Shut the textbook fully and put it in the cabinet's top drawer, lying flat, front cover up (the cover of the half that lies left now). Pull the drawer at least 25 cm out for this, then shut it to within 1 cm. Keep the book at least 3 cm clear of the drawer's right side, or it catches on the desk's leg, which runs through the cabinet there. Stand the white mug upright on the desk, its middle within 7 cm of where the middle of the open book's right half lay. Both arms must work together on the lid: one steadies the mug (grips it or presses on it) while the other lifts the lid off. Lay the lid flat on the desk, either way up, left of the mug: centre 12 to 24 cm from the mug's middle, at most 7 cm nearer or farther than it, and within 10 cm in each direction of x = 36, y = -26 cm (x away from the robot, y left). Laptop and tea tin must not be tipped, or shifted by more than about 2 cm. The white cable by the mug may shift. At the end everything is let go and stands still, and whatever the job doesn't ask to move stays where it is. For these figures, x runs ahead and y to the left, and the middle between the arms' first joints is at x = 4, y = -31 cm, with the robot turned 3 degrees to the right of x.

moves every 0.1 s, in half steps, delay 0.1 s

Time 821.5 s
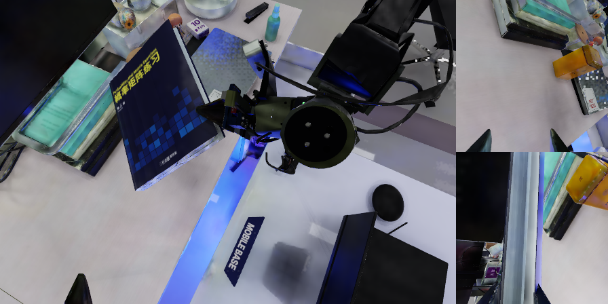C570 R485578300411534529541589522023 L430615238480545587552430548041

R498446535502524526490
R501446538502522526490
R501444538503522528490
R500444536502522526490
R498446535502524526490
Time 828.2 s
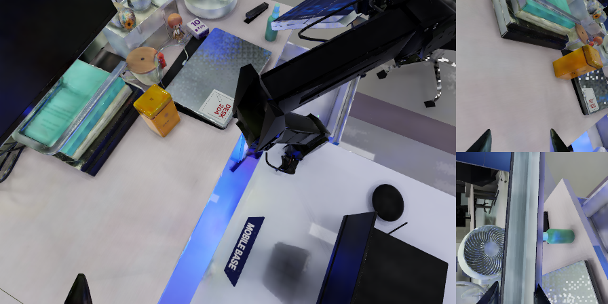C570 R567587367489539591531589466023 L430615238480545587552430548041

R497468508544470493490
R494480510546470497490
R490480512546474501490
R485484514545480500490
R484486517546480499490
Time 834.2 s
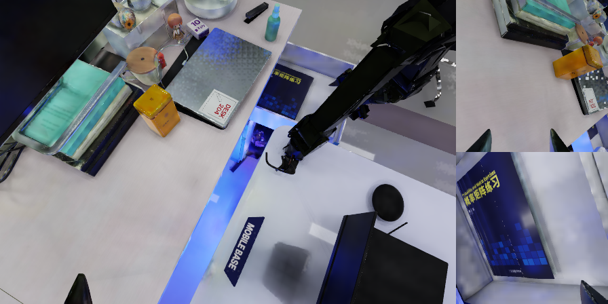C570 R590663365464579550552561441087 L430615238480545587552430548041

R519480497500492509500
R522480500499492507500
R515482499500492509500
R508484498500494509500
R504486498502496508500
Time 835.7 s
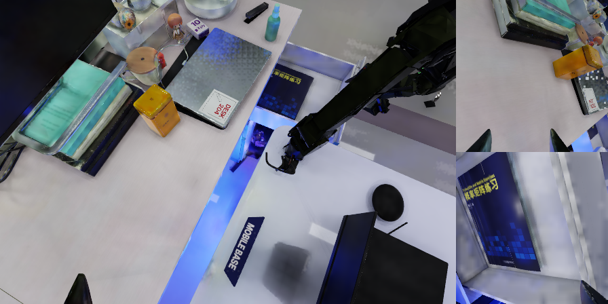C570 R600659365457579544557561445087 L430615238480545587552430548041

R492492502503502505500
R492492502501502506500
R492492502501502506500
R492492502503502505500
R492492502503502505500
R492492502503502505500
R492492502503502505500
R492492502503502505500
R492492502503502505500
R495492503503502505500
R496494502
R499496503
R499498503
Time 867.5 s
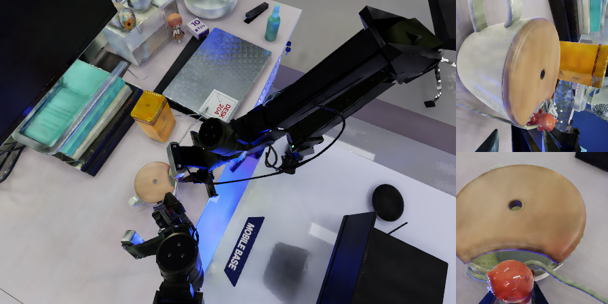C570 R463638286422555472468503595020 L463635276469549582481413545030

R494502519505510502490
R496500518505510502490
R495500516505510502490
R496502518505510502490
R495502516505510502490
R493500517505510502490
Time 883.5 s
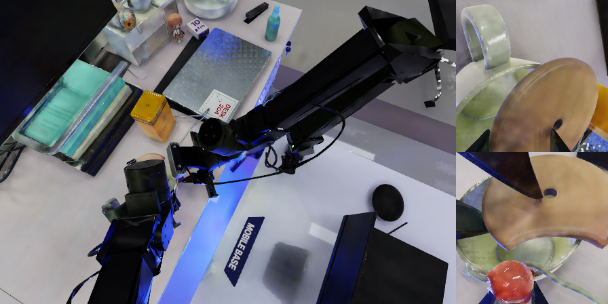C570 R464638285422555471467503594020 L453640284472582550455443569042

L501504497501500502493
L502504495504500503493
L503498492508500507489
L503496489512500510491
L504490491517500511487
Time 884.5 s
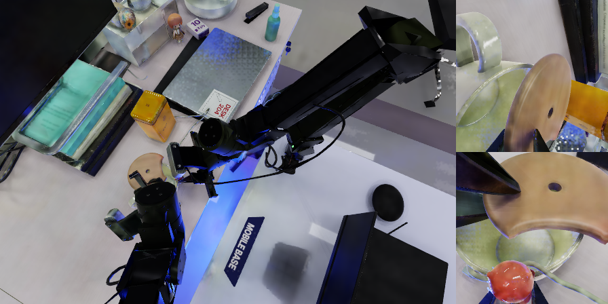C570 R463638285422555471468503595020 L451636284461564566465423553016

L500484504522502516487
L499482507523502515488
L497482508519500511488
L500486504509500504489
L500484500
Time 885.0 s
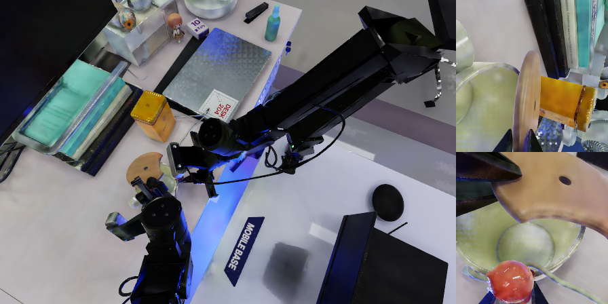C570 R463638285422555471467503594020 L450633286455549575473413541010

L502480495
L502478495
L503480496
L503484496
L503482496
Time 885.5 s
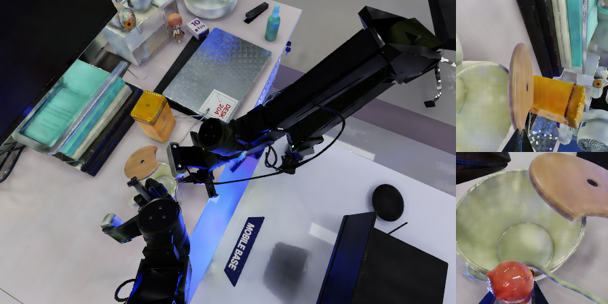C570 R463638285422555471467503594020 L450629285455549575473413541000

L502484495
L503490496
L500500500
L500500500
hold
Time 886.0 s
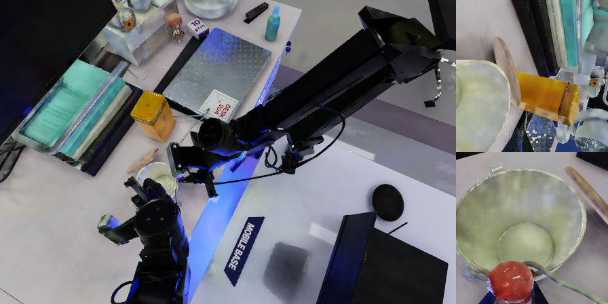C570 R463638285422555471467503594020 L450627285455548575473413540000

hold
R497500504 L496500509493500490514
R495500507 L486502516484502481508
R492500511 L485508519478502475507
R491500509 L488516515475502473500
R493500508 L489518514476502472507
R493500508 L489516514476502472506
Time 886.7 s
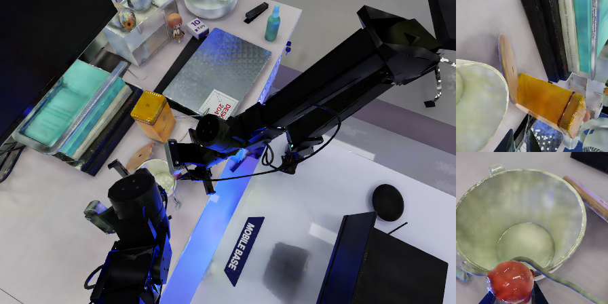C570 R462638288422556472468503595020 L447626289463563568462423550010

R493500508 L489516513476502472509
R493500508 L489514513476502472506
R492500506 L490514512476502472509
R492500506 L490512512476502472506
R493500508 L494512510476502472509
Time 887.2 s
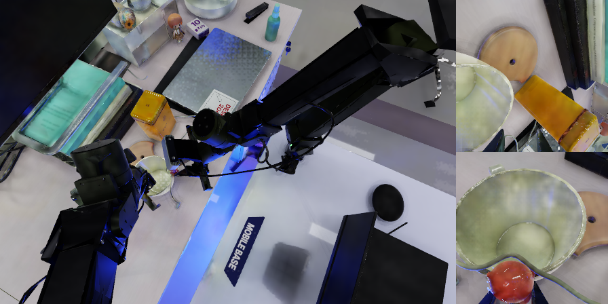C570 R460638290422556472468503595020 L444627293477579557448441562023

R495500507 L496512506478502475506
R496500505 L498512501481502481500
L503510496488502486500
R498500501 L502508499489502488506
R496500502 L500506504488502486506
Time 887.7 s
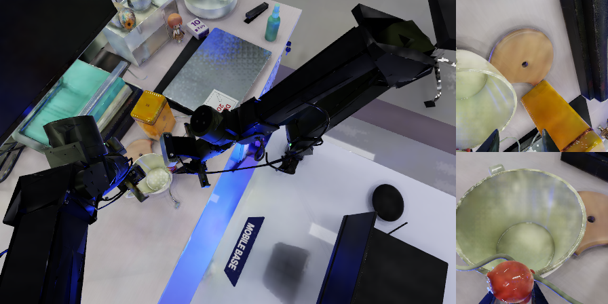C570 R459638291422556472468503595020 L441628295489588546441457568031

R496500505 L498508505487502484500
R496500505 L498508501487502484500
L503508496490500489500
L506506495495500494500
L506504495
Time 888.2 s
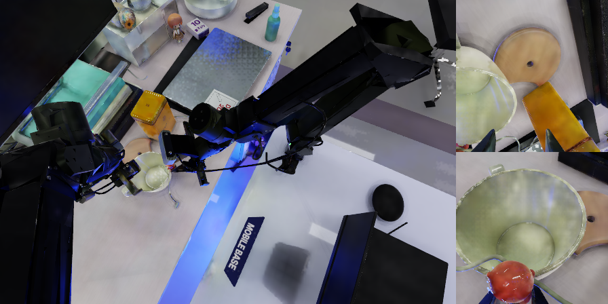C570 R458638292422556472468503595020 L440629296496591541438466571035

L507504496
L507504496
L508504498
L508504498
L507504496
L507504496
L508504498
L508502498
L508502498
L506502499
L508502498
L505502497
L505502497
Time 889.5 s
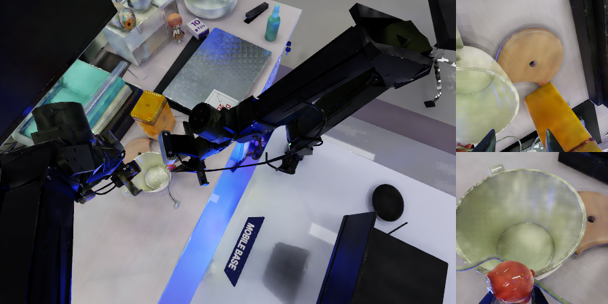C570 R458638292422555472468503595020 L440629296497592540438466571035

L505502497
L505502497
L505502497
L505502497
L504502498
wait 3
R506500499500496500490 L495504507500492491509
R513500498500492500490 L489506514502482481509
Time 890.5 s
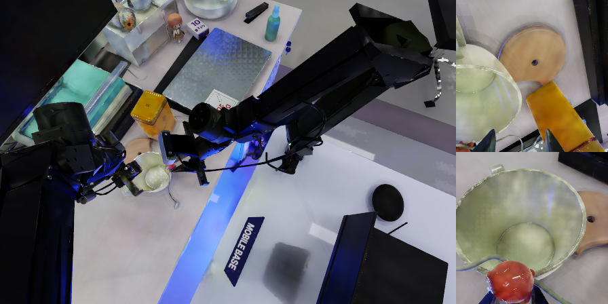C570 R458638293422555471468503595020 L441629296498592540437468571037

R524500494500486500490 L485510519501476475514
R532500492500482500490 L482510518501472475510
R538500492500478500490 L487508518501474475514
R542500490500474500490 L487506518500474473510
R541500488499474498490 L489506519501474472514
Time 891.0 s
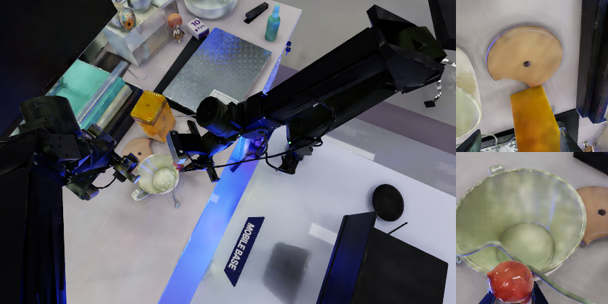C570 R464638292425555463458503590020 L438630301506591541420479557058

R540500486497472499490 L489508517501474472510
R537500488498476501490 L489512519501476475514
R532500488498478501490 L492514520500478478510
R525498487497484499490 L494520519500482482510
R519498488497486499490 L499522521501484484506
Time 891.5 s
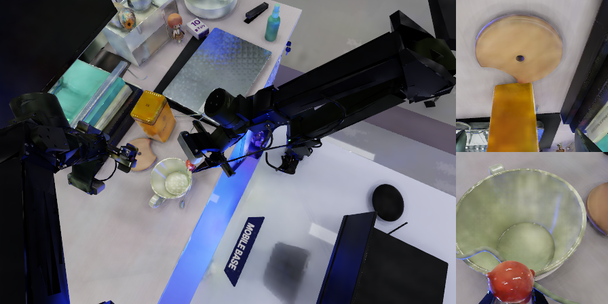C570 R472638291432556452444503583020 L436632306514589544409495540078

R512498489496490500490 L500526522501488488500
R509498491496494500490 L501528524503492492500
R506498490 L504534525503496496500
R504498491 L507536528
R504498491 L510538524
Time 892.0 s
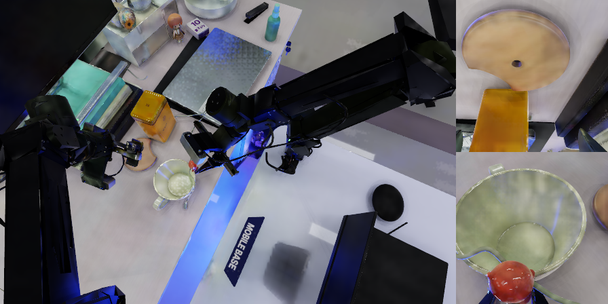C570 R473638291433555450442503581020 L436639311517588545406501534082

R504498491 L508534520
R505498493 L502524517
R504496491 L499516512
R504498491 L500512509
R504498491 L501510511
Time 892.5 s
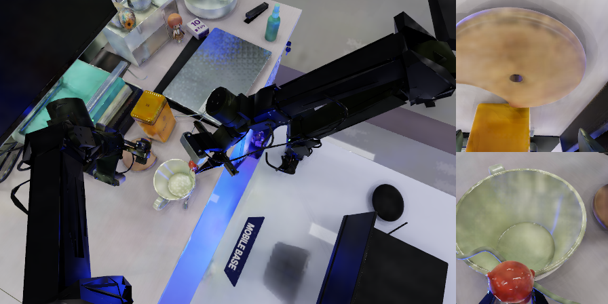C570 R473638291433555450441503581020 L438646314517588544406502534082

R505496493 L501514511
R505498493 L501516511
R504498491 L501514511
R504498491 L501512511
R504498491 L499506507
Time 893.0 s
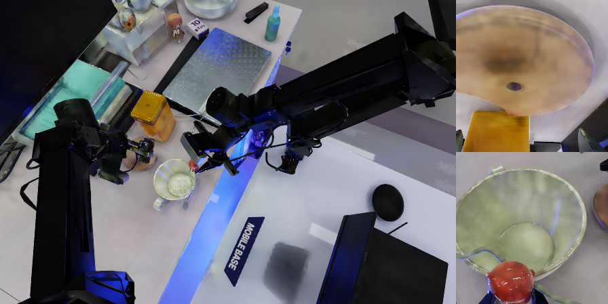C570 R473638291434556450442503581020 L439649316517588544406501534082

R504498491 L498502505
R504496491 L496500505
R504498494 L497500504
R503498496
R501496497
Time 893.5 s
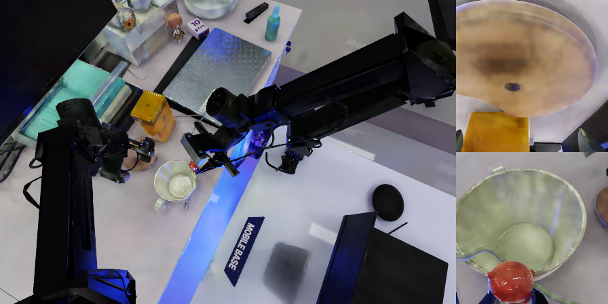C570 R474638290434555449441503581020 L439650317517588545406501534082

R501496497
R501498497
R501498497
R501496497
R501496497
R501498497
R500496496
R501496497
R501498497
R501498497
R501496497
R501498497
R501498497
R501496497
R501496497
R501498497
R501498497
R501498497
R501496497
R501496497 L501504502
R501498497 L503510505
R501498497 L506512508
R501496497 L505508506
R501498497 L503508505
L501510506
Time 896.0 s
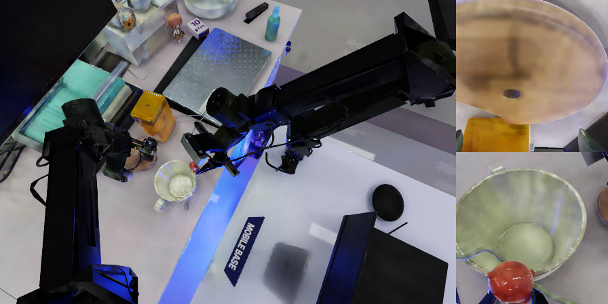C570 R474638290434555449441504580020 L440652318517588545406501534082

R501496497 L501512506
R501498497 L503512505
L503512505
R501496497 L503508505
R501496497 L502508504
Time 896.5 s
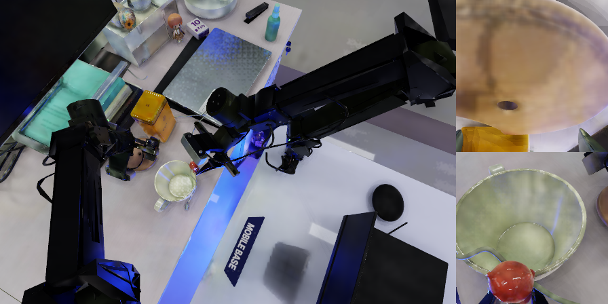C570 R474638290434555449441504580020 L440654319517588545406501534082

L502508504
L500508504
L500508504
L502506504
L503508501
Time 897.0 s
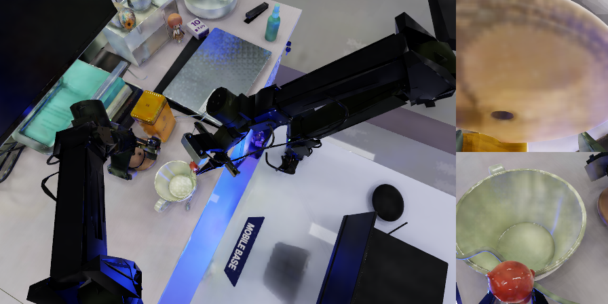C570 R474638290434555448440504580020 L440656321517588545406500534082

L502508499
L502506499
L503506496
L502508495
L502508495
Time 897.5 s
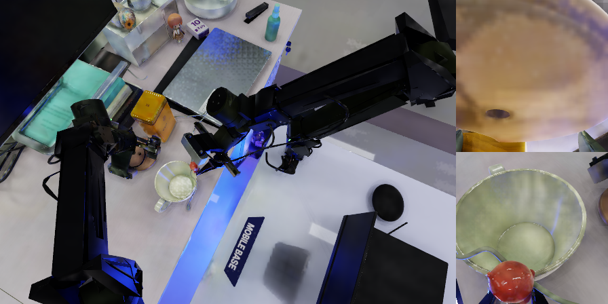C570 R474638290434555448440504580020 L440656321516587546406500534082

L504508494
L504508494
L504506494
L503506492
L503508492
L501506484
L498504479
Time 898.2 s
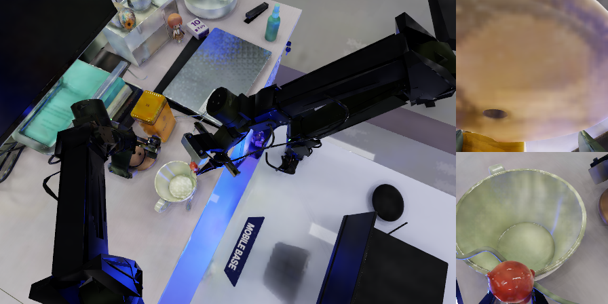C570 R474638290434555448440504580020 L440656322516587547406499534082

L494504471
L492504468
L491504464496498497500
L486502460
L482502453496494497500
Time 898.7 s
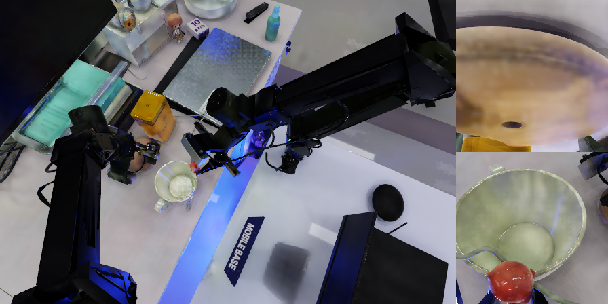C570 R474638290434555448440504580020 L440656317517587547406500534082

L481502449495492498500
L478502444496490500500
L476502440497488499500
L475502439497488499494
L473502439498488501494
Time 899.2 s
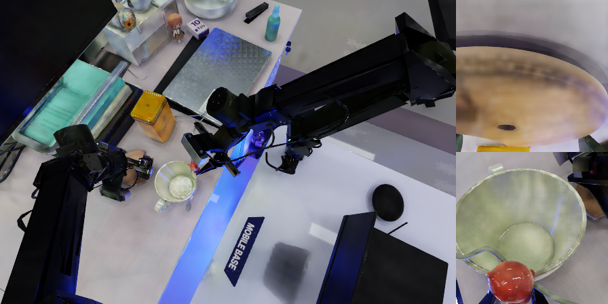C570 R474638290434555448440504580020 L436656306516587547404502528082

L476502440498488501494
L479500441498486501500
L483500441498486501500
L488500441498486501500
L491500444498486501500
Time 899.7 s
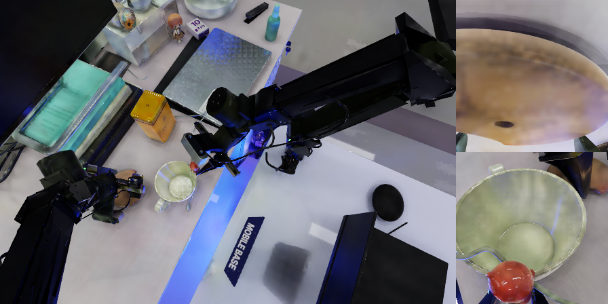C570 R474638290434555448440504580020 L431656293511587548402501519076

L496500444498486501500
L501500445500486500500
L504500446500486500500
L507500447500486500500
L511498447500484500500
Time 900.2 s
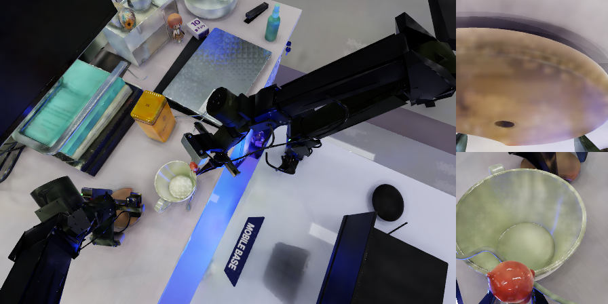C570 R474638290434555448440504580020 L431656281505587549400501508076

L516498449499484498500
L519498450499484498500
L518498457500486500500
L515498463501486502500
L511498469501488502500
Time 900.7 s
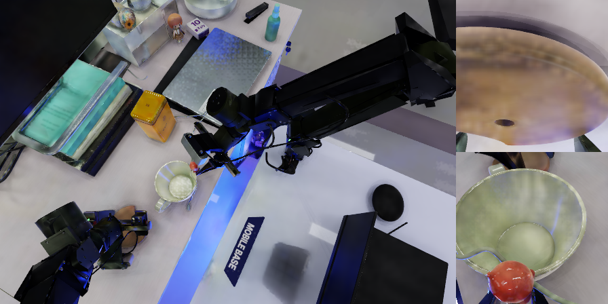C570 R474638290434555448440504580020 L435656269499588548400501496076

L506498481500494500500
L506500486500496500500
L510500484500494500500
L511500481
L510500484500496500500
